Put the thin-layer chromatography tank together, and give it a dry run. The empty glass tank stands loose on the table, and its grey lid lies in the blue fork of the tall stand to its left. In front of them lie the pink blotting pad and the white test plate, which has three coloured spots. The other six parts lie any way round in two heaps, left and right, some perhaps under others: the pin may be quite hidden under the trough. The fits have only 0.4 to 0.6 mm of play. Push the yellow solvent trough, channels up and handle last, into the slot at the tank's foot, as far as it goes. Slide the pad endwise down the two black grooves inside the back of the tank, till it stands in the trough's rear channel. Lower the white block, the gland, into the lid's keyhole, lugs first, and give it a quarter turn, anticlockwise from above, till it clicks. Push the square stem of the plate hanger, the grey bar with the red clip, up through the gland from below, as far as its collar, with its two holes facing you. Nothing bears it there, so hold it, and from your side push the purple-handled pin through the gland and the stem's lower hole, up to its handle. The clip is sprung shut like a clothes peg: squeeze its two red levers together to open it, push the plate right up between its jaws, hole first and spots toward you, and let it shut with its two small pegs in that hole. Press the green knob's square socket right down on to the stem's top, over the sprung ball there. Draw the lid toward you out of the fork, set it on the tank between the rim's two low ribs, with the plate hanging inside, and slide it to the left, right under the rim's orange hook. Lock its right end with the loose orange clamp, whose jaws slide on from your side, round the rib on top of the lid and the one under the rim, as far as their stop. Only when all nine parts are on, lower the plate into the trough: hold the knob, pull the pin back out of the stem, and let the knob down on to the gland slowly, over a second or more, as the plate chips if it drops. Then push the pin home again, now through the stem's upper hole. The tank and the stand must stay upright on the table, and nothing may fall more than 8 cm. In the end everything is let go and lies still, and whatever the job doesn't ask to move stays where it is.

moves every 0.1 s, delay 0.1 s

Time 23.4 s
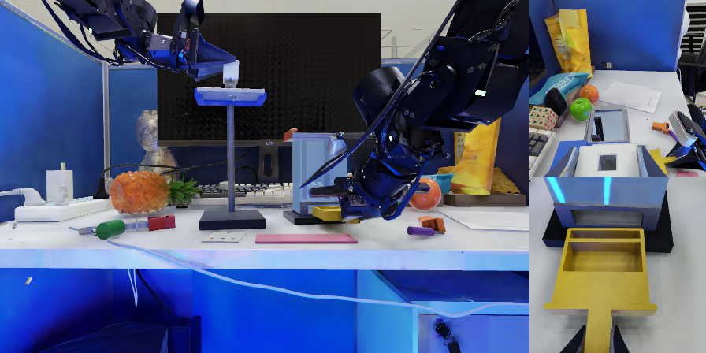C502 R532521371486558580598499518014 L486453394598512514514500401038

R498500506500505500490
R500500504500504500490
R501500502
R502500502
R501500502
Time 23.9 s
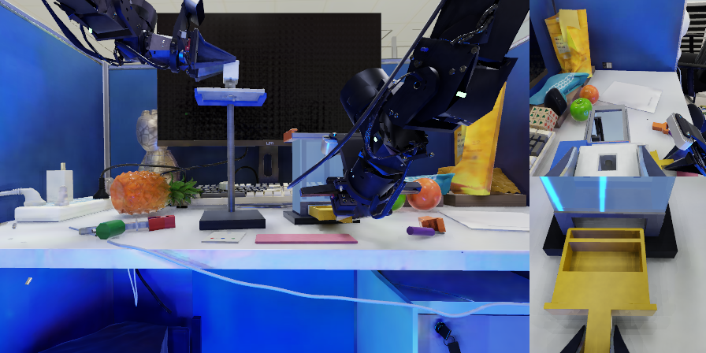C502 R530521372489558581599499514014 L486453394598512514514500401038

R501499502
R501499502
hold
hold
hold
